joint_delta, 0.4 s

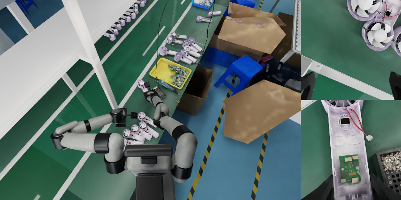R joints -49 -25 -126 4 121 15 -7, 606 7 26, 57 25 -78, 39 -92 0, 42. L joints -53 73 -74 -141 -7 58 -57, 312 187 153, 3 1 -100, -100 -1 -3, 89. Camera -134 -6 1245, 49 -1 -87, -2 -100 0

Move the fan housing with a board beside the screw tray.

R500499462500538504500489 L500500500500500500500499
